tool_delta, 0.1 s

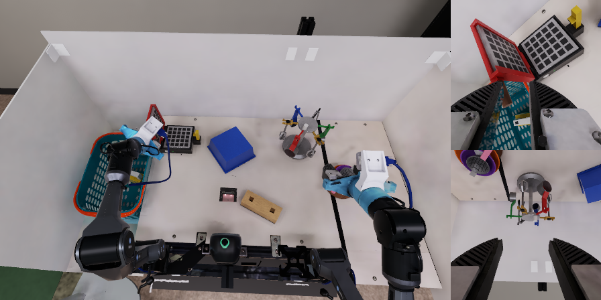R 327 595 283, 5 63 77, -100 2 5, 63. L -287 732 481, -1 74 67, 76 45 -48, 31. Camera 1077, -1 86 50, 100 1 0

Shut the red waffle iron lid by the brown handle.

R500500500500500500501 L492490489496496471508
